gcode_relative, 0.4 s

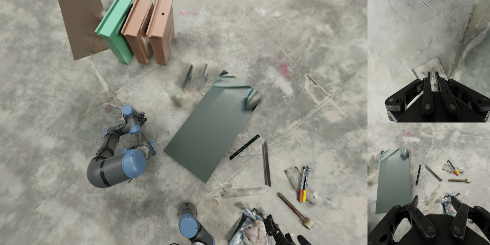R 368 -453 556, 46 -3 -89, -2 -100 2, 87. L 236 487 23, 0 0 -100, -100 -8 0, 16. Camera 304 33 1230, 14 14 -98, 70 -71 0

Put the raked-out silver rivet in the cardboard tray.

T1 G91 G1 X0.0 Y0.0 Z0.0 A0.0 B0.0 C0.0 S87.2
T2 G91 G1 X-0.3 Y0.0 Z57.5 A0.4 B0.0 C0.0 S55.8
